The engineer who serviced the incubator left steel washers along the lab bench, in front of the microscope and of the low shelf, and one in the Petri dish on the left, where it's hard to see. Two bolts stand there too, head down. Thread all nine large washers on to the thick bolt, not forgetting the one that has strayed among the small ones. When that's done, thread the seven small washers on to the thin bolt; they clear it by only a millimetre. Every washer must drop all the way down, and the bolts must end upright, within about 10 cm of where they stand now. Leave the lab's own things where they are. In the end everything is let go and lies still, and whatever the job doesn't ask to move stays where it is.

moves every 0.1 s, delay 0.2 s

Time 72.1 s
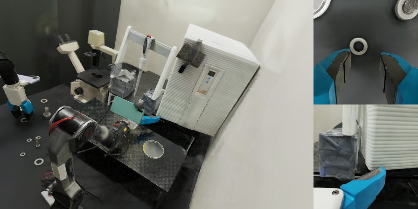C533 R528641446542507590591501457157 L372687430504599514600497491044

L496502506497501502500
L496502505497501502500
L495503505498500502500
L495502504
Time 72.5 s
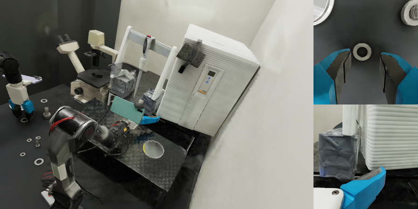C533 R528641446542507590591501457157 L371688432503599511600499491044

L496501502
L498499501
hold
hold
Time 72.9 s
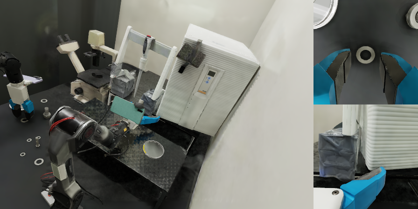C533 R528641446542507590591501457157 L370689433501600510600500491044

hold
L500502500499500500500
L500505500
L500508500498500501500
L500509500
L501509500
